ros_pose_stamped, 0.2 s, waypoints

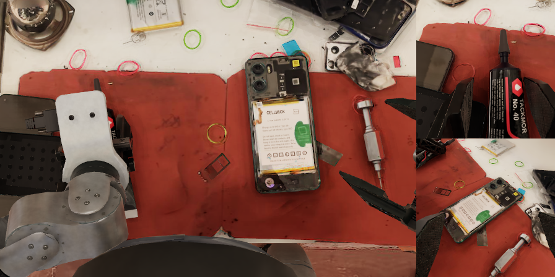R 203 -165 120, 51 73 -46, 83 -56 3, 82. L 243 125 24, 69 14 -71, 16 -99 -3, 45. Camera 94 -4 695, 19 0 -98, 1 -100 0
right_pose: {position: {x: 0.2029, y: -0.1655, z: 0.1203}, orientation: {x: -0.751, y: -0.411, z: -0.463, w: 0.231}}
right_gripper: {position: 0.0822}
left_pose: {position: {x: 0.2432, y: 0.1253, z: 0.0240}, orientation: {x: -0.922, y: -0.070, z: -0.377, w: 0.047}}
left_gripper: {position: 0.0454}

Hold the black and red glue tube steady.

right_pose: {position: {x: 0.2028, y: -0.1655, z: 0.1203}, orientation: {x: -0.751, y: -0.411, z: -0.463, w: 0.232}}
left_pose: {position: {x: 0.2423, y: 0.1203, z: 0.0220}, orientation: {x: -0.924, y: -0.069, z: -0.373, w: 0.037}}
left_gripper: {position: 0.0000}
